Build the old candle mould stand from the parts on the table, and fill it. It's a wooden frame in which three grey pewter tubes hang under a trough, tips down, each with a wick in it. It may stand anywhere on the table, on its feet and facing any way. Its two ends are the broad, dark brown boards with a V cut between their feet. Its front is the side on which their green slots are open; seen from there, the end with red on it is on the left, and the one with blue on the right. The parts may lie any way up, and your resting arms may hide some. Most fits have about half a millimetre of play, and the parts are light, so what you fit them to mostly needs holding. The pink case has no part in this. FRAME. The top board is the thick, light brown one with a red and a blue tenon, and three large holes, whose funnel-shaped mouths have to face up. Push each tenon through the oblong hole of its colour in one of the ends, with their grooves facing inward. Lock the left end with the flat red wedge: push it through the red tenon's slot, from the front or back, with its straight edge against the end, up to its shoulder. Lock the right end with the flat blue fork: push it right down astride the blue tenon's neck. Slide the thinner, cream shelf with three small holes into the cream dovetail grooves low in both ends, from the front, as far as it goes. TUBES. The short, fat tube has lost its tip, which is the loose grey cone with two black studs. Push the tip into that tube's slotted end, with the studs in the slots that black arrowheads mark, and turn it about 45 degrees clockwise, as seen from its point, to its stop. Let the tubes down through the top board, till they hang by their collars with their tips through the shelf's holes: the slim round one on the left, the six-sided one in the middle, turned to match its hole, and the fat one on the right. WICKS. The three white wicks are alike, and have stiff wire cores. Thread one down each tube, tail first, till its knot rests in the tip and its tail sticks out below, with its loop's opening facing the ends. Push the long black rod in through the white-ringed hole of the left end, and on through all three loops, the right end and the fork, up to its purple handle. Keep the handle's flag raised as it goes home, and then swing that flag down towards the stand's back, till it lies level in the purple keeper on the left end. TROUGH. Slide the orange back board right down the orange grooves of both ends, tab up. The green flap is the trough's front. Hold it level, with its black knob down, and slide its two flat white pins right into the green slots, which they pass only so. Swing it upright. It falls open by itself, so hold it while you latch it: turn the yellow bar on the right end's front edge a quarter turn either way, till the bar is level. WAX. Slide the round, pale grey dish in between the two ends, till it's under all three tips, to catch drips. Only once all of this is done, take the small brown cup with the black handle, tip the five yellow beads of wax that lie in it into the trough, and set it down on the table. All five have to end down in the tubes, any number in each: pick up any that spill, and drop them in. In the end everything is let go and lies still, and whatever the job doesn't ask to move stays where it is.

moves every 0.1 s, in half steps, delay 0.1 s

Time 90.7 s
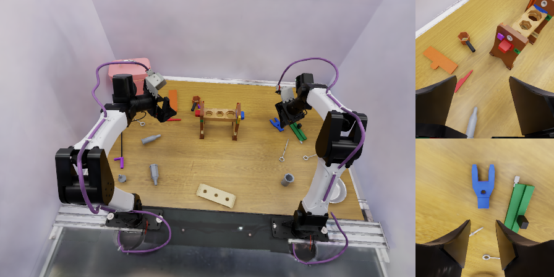C557 R588698398484594531590501544043 L461662393570539559564500423087

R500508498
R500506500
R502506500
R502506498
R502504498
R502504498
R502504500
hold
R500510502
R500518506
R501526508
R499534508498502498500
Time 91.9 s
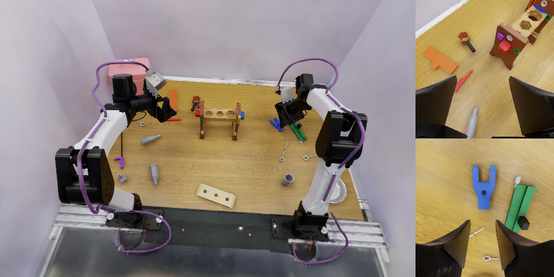C557 R588699398484594531590501544043 L461662393570539559564500423087

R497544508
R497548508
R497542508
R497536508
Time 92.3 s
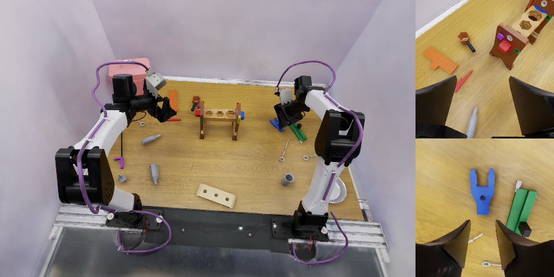C557 R588703399484594531590501543043 L461662393570539559564500423087

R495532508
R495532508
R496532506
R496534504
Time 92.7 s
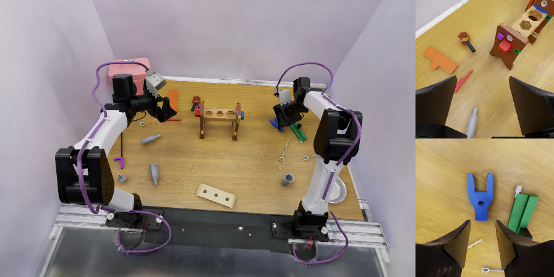C557 R588705401484593532590501543043 L461662393570539559564500423087

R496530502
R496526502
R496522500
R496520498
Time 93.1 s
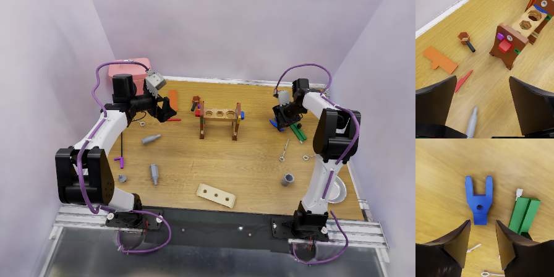C557 R588707401484593532590501543043 L461662393570539559564500423087

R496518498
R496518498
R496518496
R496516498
